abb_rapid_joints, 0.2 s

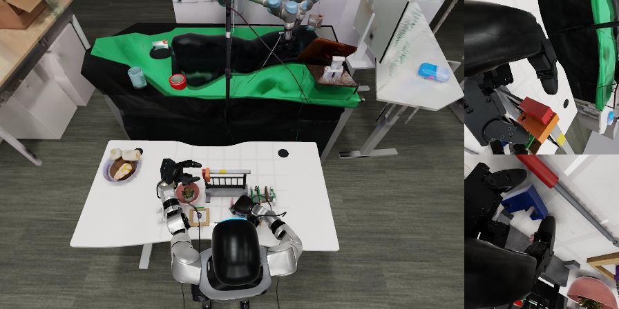R joints -23 -28 40 22 -62 -19 0, 279 -54 11, -1 1 -100, 47 88 1, 54, tips -10 56 129, -3 120 127, -44 50 62. L joints -53 18 30 58 19 15 -46, 410 123 223, -8 -100 1, -99 9 7, 54, tips -17 -54 127, -18 -119 126, -52 -47 58. Camera -146 11 1138, 57 -3 -82, -7 -100 -1
T_ROB_R: MoveAbsJ [-22.9,-28.4,40.2,22.3,-61.6,-19.4,0.4], vmax, fine, tool0;
T_ROB_R: g_MoveTo 53.9;
T_ROB_R: Set_thumb [-9.6,55.7,129.1];
T_ROB_R: Set_index [-3.2,120.4,127.4];
T_ROB_R: Set_middle [-43.7,50.4,62.0];
T_ROB_L: MoveAbsJ [-53.1,18.2,29.7,58.0,19.2,15.0,-46.0], vmax, fine, tool0;
T_ROB_L: g_MoveTo 54.3;
T_ROB_L: Set_thumb [-16.8,-53.6,127.4];
T_ROB_L: Set_index [-18.1,-119.5,126.4];
T_ROB_L: Set_middle [-51.6,-47.3,58.4];

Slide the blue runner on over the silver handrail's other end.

T_ROB_R: MoveAbsJ [-22.9,-28.4,40.2,22.4,-61.6,-19.6,0.4], vmax, fine, tool0;
T_ROB_R: g_MoveTo 50.9;
T_ROB_R: Set_thumb [-9.6,55.4,129.1];
T_ROB_R: Set_index [-3.2,120.6,127.5];
T_ROB_L: g_MoveTo 59.9;
T_ROB_L: Set_thumb [-16.8,-53.7,127.3];
T_ROB_L: Set_index [-18.0,-119.4,126.4];
